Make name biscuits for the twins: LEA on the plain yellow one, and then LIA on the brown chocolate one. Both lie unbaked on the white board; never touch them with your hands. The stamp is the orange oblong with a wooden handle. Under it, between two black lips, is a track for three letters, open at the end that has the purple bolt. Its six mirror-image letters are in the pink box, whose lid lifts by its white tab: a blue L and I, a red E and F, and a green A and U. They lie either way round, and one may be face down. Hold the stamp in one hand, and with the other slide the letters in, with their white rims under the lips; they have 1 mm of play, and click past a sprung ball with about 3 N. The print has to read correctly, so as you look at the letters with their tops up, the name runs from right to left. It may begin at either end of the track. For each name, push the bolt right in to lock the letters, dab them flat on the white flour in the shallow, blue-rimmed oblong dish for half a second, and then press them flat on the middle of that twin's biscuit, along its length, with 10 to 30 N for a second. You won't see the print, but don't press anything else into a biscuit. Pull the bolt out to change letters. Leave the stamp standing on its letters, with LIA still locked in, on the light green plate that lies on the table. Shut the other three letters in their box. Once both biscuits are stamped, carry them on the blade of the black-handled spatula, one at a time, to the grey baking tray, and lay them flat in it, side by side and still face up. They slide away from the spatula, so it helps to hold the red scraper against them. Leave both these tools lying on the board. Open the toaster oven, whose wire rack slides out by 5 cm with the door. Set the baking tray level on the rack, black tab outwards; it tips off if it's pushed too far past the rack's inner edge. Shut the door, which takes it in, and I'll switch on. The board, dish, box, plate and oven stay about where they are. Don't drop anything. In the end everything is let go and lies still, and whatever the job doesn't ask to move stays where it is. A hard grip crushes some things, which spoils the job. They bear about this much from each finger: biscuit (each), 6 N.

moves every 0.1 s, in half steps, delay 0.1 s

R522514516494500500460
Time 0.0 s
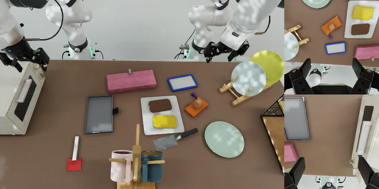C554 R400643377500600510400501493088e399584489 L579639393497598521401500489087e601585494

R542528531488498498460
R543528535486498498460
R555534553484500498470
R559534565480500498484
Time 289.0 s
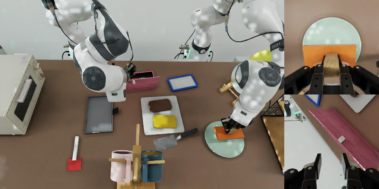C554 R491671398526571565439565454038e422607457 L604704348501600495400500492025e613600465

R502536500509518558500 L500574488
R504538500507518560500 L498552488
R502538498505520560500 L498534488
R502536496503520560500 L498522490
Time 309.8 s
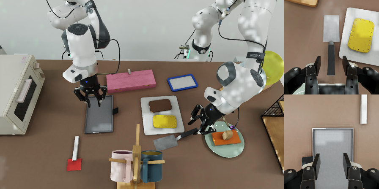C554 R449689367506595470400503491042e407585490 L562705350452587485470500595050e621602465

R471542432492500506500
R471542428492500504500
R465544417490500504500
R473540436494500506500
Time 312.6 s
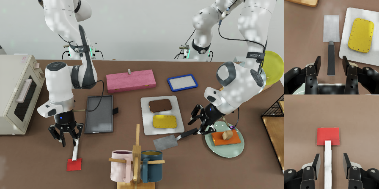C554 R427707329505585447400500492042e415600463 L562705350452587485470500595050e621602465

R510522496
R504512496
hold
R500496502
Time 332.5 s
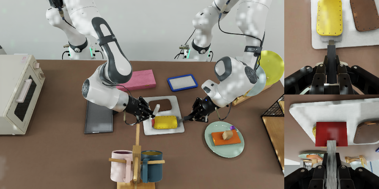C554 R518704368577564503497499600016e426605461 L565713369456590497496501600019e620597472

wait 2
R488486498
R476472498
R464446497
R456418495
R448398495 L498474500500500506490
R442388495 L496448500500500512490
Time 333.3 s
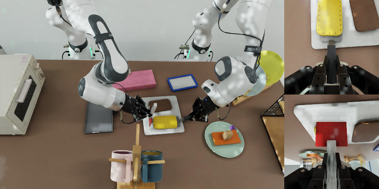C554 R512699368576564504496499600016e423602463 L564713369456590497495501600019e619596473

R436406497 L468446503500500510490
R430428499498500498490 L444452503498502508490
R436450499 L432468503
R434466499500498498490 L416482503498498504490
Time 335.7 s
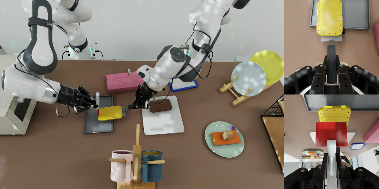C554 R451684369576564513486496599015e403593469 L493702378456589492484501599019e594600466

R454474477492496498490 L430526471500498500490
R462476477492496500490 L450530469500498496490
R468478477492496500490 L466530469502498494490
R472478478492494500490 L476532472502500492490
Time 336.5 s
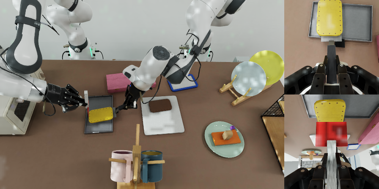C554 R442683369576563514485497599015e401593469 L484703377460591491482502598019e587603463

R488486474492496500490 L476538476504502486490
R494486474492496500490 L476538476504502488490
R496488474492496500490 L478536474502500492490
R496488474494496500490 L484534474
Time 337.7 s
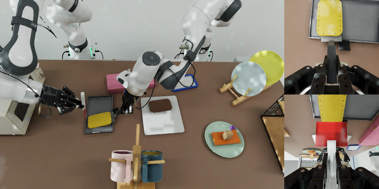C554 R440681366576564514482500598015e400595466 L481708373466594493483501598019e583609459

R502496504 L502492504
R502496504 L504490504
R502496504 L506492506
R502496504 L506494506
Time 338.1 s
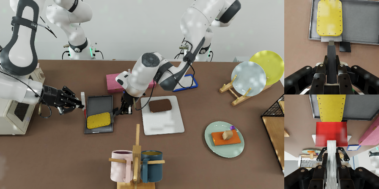C554 R440681366576564514482499598016e400595466 L480708373466594493483501598019e582610458

R502496504 L508494506
R502496504 L508494506
R502496504 L506494506
R502496504 L506496506
R502498504 L506498506
L506502506
L504504504
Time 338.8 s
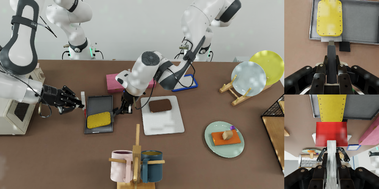C554 R440680366576564514482500598016e400595467 L480707373466594493483501598019e582610459

R500502504 L504504502
hold
hold
L502498496
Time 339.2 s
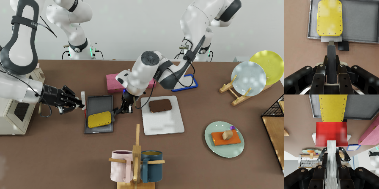C554 R440681366576564514482500598016e400595467 L481708374467594494483501599019e583609459

hold
hold
hold
hold
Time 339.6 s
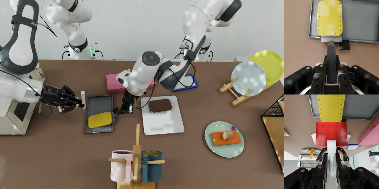C554 R440681366576564514482500598016e400595467 L481707374467594493482501598019e582609459

hold
L492496498500500498490
L488490496502500492490
L482486494502500488490
L478480492504500482490
L474476488504500478490
L472476484504500476490
L468480479504500476490
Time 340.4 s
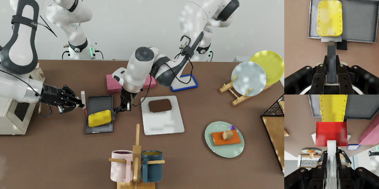C554 R440681366576564514482500598016e400594467 L480703375474596495483501598019e580610460

L464486477506500476490
L464492475506500474490
L466496473506498474490
L488502476504498482490
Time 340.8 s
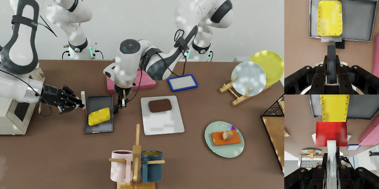C554 R440681366576564514483500598016e400594467 L478697375488599497483501599019e574613460

L510508482504498488490
L536512487502498494490
L554510493502500494490
L564506501
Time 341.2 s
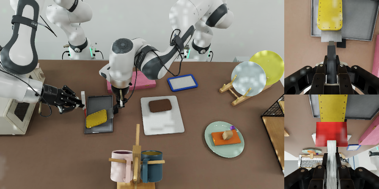C554 R440681366576564514483500598016e400594467 L480696373491600498482501598019e572615459

L568500511
L568494517
L566494523
L566494525
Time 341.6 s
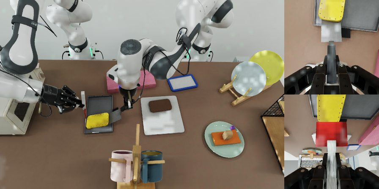C554 R440681366576564514483500598016e400594467 L488696373493600497481502598019e576611460

L566496527
L566494527504504504490
L564494525502504506490
L558492523502504506490
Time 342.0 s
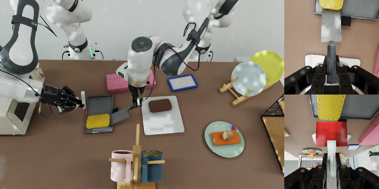C554 R440681366576564514483500598016e400594467 L499694375493600497481502598019e582604465

L550492523502504506490
L538494523502504506490
L528496520502504506490
L520498516502506506490
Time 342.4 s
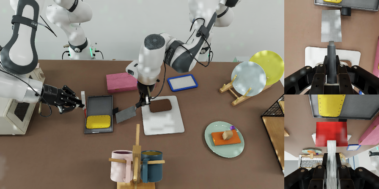C554 R440681366576564514483500598016e400594467 L505693376491600496480502598019e586599469

L518498514502506506490
L516498512502506506490
L516496510502504506490
L512496510502504504490
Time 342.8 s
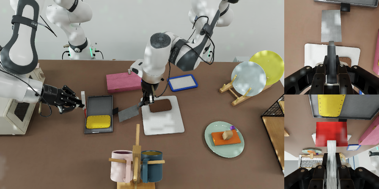C554 R440681366576564514483500598016e400594467 L509693377489599496481502598019e588597472

L506496510502504504490
L500498510502504504490
L496500508502506504490
L494500506502506504490
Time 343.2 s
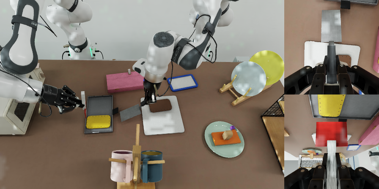C554 R440681366576564514483500598016e400594467 L510692378489599496480502598019e589596473

L494500506502506504490
L494498504502504504490
L496500504
hold
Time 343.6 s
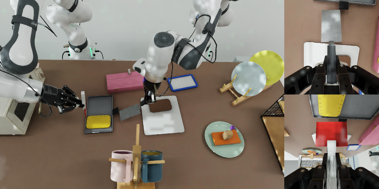C554 R440681366576564514483500598016e400594467 L510692378488599497482501598019e589596473

hold
hold
hold
hold
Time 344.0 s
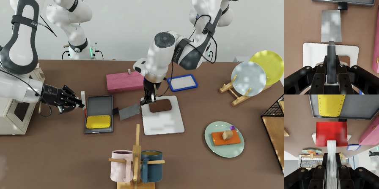C554 R440681366576564514483500598016e401594467 L510692379488599497483501598019e589595474

hold
R524504506 L528502508500500504490
R550510515 L556506517500500506490
R574514523 L584508523498500508490
R588514531 L600508532498500508490
R589508537 L603508536496500508490
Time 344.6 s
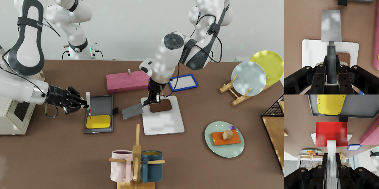C554 R446683367576564514482499598016e402594467 L516693380483599498483499599019e591593477

R585504539 L601506540496500506490
R581500541 L597506542496500506490
R579500539 L593506542496500508490
R579500539 L591506539496500508490
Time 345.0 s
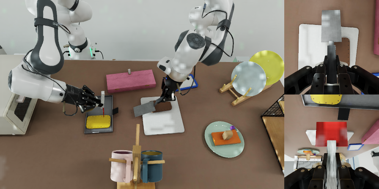C554 R460686371575564514482499598016e406593470 L531695384478597497483499599019e595588487

R581502539 L593506536496500508490
R581502539 L593504536496500508490
R581504539 L591504533496500508490
R581504537 L589502533496500508490
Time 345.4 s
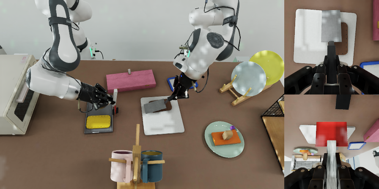C554 R473688376576564514482499598016e408592472 L546697389473596496482499598019e597585496

R579502537 L587502533496500508490
R579502535 L585502533496502510490
R581502535 L585502533496502510490
R581502535 L583502533496502510490
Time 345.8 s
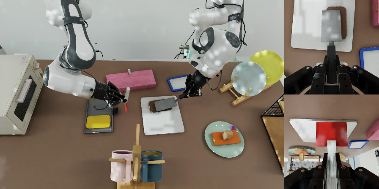C554 R487690381575564514482499598016e412592474 L562699394467594494482500598019e598583504

R581502535 L583500535498502510490
R581504533 L581498535498502510490
R580504531 L577498537500502510490
R556502521 L548494529500504508490
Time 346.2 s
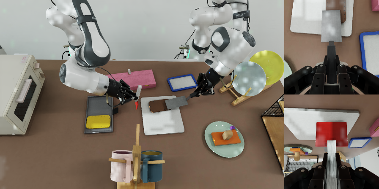C554 R500692386575564514483499598016e415592475 L577701398463593491481502598019e599583508

R546514515 L538502527500504508490
R536522509 L528508522502504510490
R534528507 L528512520502504510490
R534528505 L528512518502504508490
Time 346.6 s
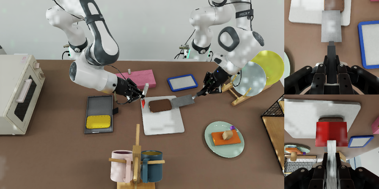C554 R505693389575564514483499599016e417592475 L584703401461592490481502598019e600583510

R528528502 L512514510502504506490
R522524498 L496514506502504506490
R516522496 L486516500502504504490
R514518494494498496490 L484518496
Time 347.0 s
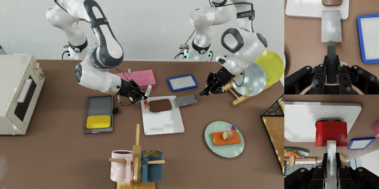C554 R508698390575565514484497599016e419594474 L588706403459591490481502598019e601582510

R512516494494498496490 L484520492
R512516494494498496490 L484522488
R512516496494496498490 L482524486
R512512496494496498490 L480522484
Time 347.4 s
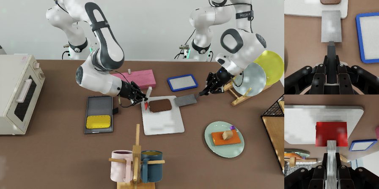C554 R509701390575564513485497599016e420594473 L588707404459591490481502598019e601582510

R512508496494496498490 L480520484
R512502496494496496490 L478516484
R510500494494496496490 L480512484
R508498494494496496490 L480510484
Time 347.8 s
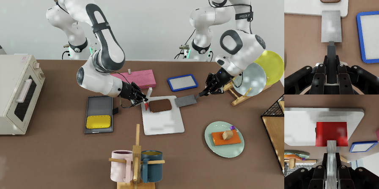C554 R509702390575564513485497599016e420595472 L588709404459591490481502598019e601583509

R508498494496496498490 L480510484
R508500496 L480508484
R506500494 L486506484
R506500494 L494502486
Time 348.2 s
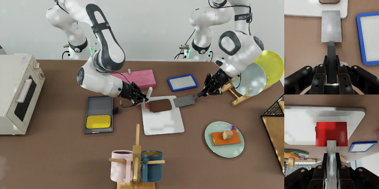C554 R510702391576564513484499599016e420595472 L586710404459591491483502598019e601583507

R504498492 L500500490
R502498494 L504498496
R500498496 L504496502
L502496504
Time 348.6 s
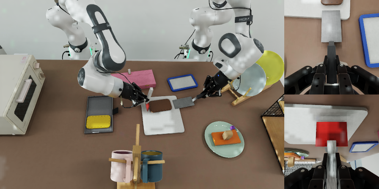C554 R511702390576564513483500599016e420595471 L585710402458590492483501598019e602583505

L500496506
L500496506
L500496506
L500496506
L500496506
L500496506
L500496506
L500496506
L500496506
L500496506
L500496504
L502496504
L502496504
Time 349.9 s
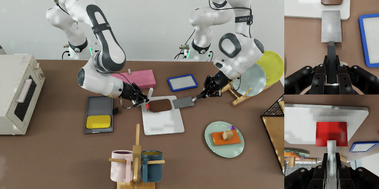C554 R511702389576564513483500599016e420596471 L585710402458590492483501599019e602583505

L502498504
L502500504
L502502504
hold
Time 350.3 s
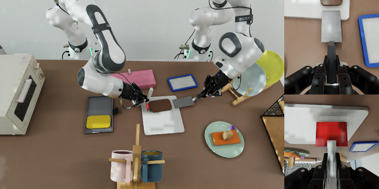C554 R511702389576564513483500599016e420596471 L585710402458590492483501599019e602583506

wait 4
R504506502 L500508498
R510510504 L500514500
R516516504 L498518498
R520520504 L496520496
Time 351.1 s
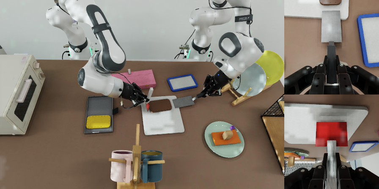C554 R511702390576564513483499599016e420596471 L585710403458590492483501599019e602583506

R518520500 L492518494
R514518496 L488516492
R510514492 L476516490
R508510490 L466516487
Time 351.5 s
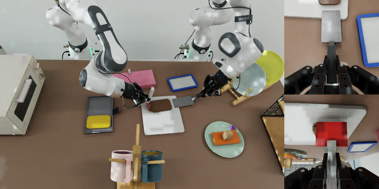C554 R512703392576564515482498598015e421596471 L585711403458590492484501599019e602583506

R508508490 L458516483
R510508490 L452514481
R510506492 L444516479502494502490
R510502494 L438516477502494502490
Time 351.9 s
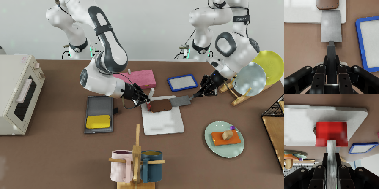C554 R513704391575564514483499599015e421596470 L579710403458591493486502599019e601583506

R506500496 L432516473502494504490
L428518469500494504490
L431518465500492504490
L437518465502492504490
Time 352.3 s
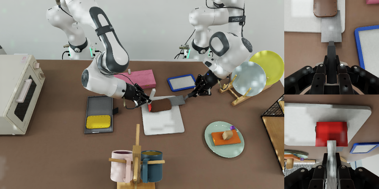C554 R514704390576564513483499599016e422597470 L572710403458591492486502599019e600583506

L443518465502492504490
L457518465502494504490
L463518465502494504490
L465518467502494504490
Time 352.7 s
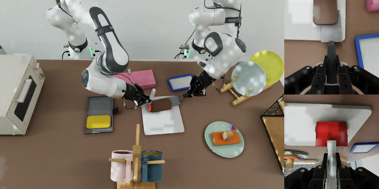C554 R514704390576564513484499599016e422597470 L566710402458591492486502599019e599583505

L465518467502494504490
L461518467502492504490
L461518467502492506490
L460518469502492506490
